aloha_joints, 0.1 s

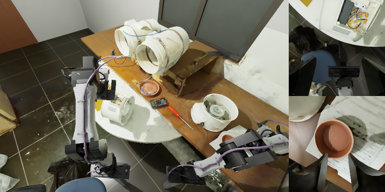R joints -74 103 81 -58 -34 -45, 166 -517 89, 57 2 -82, -36 -90 -27, 39. L joints 12 85 109 -87 6 9, 274 254 281, 46 0 -89, 2 -100 2, 87. Camera -120 34 827, 62 2 -78, 6 -100 2
[0.204, 1.492, 1.908, -1.521, 0.101, 0.157, 1.00, -1.287, 1.792, 1.408, -1.014, -0.586, -0.778, 0.45]

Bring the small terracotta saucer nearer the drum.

[0.204, 1.492, 1.908, -1.521, 0.101, 0.157, 1.00, -1.302, 1.894, 1.498, -1.148, -0.509, -0.702, 0.46]
